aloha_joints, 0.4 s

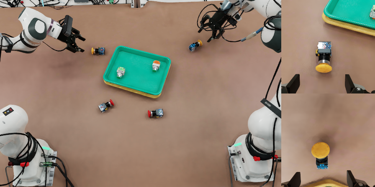R joints -10 48 14 -80 25 104 50, 629 -372 88, -34 55 -76, -86 -52 1, 80. L joints 46 52 -57 -115 -1 148 92, 599 320 76, 0 -67 -74, -100 0 0, 78. Camera -242 -20 1168, 43 1 -90, -2 -100 -2
[0.797, 0.906, -0.992, -2.013, -0.013, 2.585, 1.606, 0.87, -0.181, 0.844, 0.251, -1.393, 0.441, 1.812, 0.865, 0.90]

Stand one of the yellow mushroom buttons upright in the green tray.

[0.806, 0.899, -1.006, -1.999, -0.008, 2.553, 1.600, 0.88, -0.171, 0.865, 0.248, -1.354, 0.462, 1.782, 0.870, 0.90]
